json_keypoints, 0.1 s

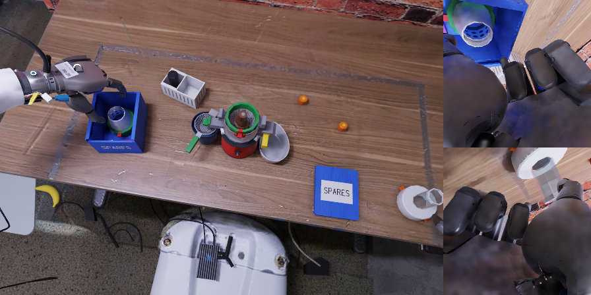R 388 -509 83, 61 47 -64, -62 79 0, 53, tips -56 -132 233, -54 -194 234, -20 -138 138, 3 -141 131, 16 -149 122. L 517 355 116, 1 1 -100, 95 -33 1, 72, tips -79 131 214, -80 214 215, -36 150 119, -14 155 117, 2 161 108. Camera 187 0 810, 36 6 -93, 17 -99 0
{"right": {"points": [314.8, -565.8, 160.0, 409.9, -537.5, 83.4, 365.3, -480.4, 83.4], "thumb": [-56.4, -132.3, 233.0], "index": [-54.3, -194.1, 234.3], "middle": [-20.3, -137.9, 137.8], "ring": [2.9, -141.1, 131.1], "little": [16.3, -148.9, 122.2]}, "left": {"points": [515.3, 354.3, 236.2, 560.1, 340.0, 116.6, 473.0, 370.2, 115.9], "thumb": [-79.4, 130.6, 214.4], "index": [-79.7, 214.1, 214.6], "middle": [-36.4, 150.0, 118.7], "ring": [-14.3, 155.4, 116.9], "little": [2.1, 160.6, 108.4]}}

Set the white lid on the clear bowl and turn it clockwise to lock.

{"right": {"points": [320.1, -561.6, 154.9, 416.2, -534.8, 78.2, 369.6, -475.1, 78.2], "thumb": [-56.3, -132.4, 233.0], "index": [-54.1, -193.8, 234.3], "ring": [3.0, -141.0, 131.2]}, "left": {"points": [515.1, 354.8, 235.9, 561.3, 340.2, 116.3, 471.4, 371.3, 115.6]}}
